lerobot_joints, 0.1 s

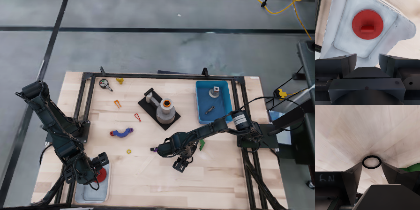R joints 16 126 86 -65 -14 42, -124 -140 14, -17 -31 -94, 87 -49 0, 46. L joints -52 73 47 -46 3 6, -220 308 109, -29 -15 -94, 49 -87 -1, 38. Camera -297 23 1031, 42 1 -91, 3 -100 1
{"right_j1.pos": 15.5, "right_j2.pos": 125.7, "right_j3.pos": 86.1, "right_j4.pos": -65.5, "right_j5.pos": -14.2, "right_j6.pos": 42.0, "right_grip.pos": 58, "left_j1.pos": -51.9, "left_j2.pos": 72.6, "left_j3.pos": 47.3, "left_j4.pos": -45.7, "left_j5.pos": 2.8, "left_j6.pos": 6.5, "left_grip.pos": 48}

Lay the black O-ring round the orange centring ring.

{"right_j1.pos": 15.6, "right_j2.pos": 124.3, "right_j3.pos": 87.6, "right_j4.pos": -68.4, "right_j5.pos": -14.0, "right_j6.pos": 42.3, "right_grip.pos": 0, "left_j1.pos": -51.9, "left_j2.pos": 72.6, "left_j3.pos": 47.3, "left_j4.pos": -45.7, "left_j5.pos": 2.8, "left_j6.pos": 6.5, "left_grip.pos": 48}
